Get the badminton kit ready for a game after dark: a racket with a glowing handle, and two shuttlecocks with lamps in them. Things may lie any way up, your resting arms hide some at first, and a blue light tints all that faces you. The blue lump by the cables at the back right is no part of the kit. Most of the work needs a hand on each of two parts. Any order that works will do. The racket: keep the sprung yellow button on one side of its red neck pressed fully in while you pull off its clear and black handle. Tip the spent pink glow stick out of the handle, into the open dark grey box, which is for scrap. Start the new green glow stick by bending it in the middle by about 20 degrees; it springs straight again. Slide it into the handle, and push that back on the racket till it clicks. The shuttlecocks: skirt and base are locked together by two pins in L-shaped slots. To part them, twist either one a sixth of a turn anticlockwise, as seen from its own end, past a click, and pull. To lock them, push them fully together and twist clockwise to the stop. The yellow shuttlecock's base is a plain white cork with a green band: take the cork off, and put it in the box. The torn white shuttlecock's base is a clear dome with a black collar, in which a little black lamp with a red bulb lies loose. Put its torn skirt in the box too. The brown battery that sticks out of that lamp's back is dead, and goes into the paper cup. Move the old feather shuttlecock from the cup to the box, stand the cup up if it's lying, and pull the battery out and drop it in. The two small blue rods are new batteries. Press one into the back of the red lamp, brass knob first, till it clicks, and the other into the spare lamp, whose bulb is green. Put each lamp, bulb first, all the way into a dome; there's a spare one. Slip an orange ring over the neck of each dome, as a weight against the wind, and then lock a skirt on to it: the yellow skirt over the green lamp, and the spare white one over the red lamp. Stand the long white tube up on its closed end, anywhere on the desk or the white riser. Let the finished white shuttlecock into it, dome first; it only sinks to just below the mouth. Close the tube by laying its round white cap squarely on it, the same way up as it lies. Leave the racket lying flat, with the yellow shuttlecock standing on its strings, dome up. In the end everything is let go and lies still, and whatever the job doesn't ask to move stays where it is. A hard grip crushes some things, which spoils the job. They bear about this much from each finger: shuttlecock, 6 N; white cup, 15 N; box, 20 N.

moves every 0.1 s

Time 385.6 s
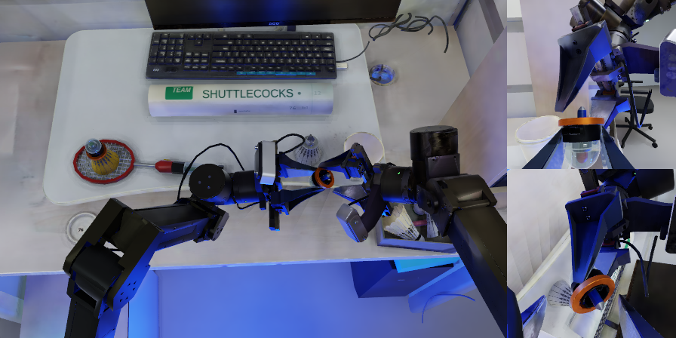C564 R528682332423552537461416537063 L526680329597476504502494400032

R492500522498536540495 L483458494465492483490
R493501522498537540495 L480450494459490480490
R496502522498538541495 L478446494456490478490
R498501521499539542500 L477451496454490478490
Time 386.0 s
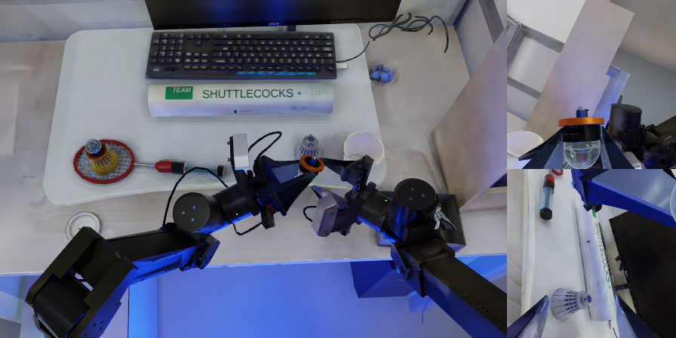C564 R524688337431522569521415548058 L519661326586461533508446416032

R500503519499539542500 L480462498459491481490
R502503518500539542500 L483471499464492484490
R504505516500539543500 L490484500474495490490
R506508514500540543500 L494492500482498494490
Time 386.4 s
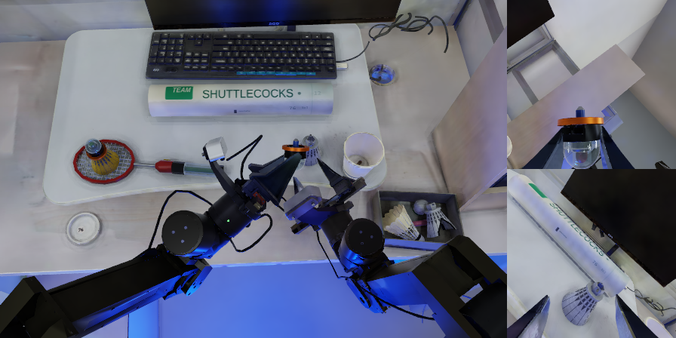C564 R521695343465503594574440530058 L513648326572462558502418443032

R507511512500540543500 L499501500490500498490
R508515510500540543500 L501503499495501499490
R508516507499535538500 L502503498
R508516505499530532500 L502501497
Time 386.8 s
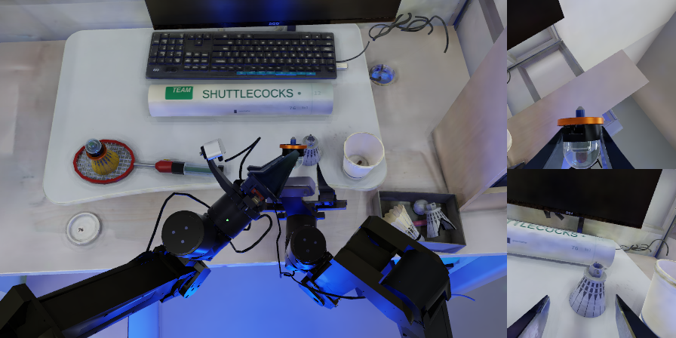C564 R520701347509499600598482491058 L513648326571464561501414448032

R507514503499521522500 L502501497
R506513500499514515500 L502501497
R505507499500508508500 L502501497
R504503498500504504500 L502501497
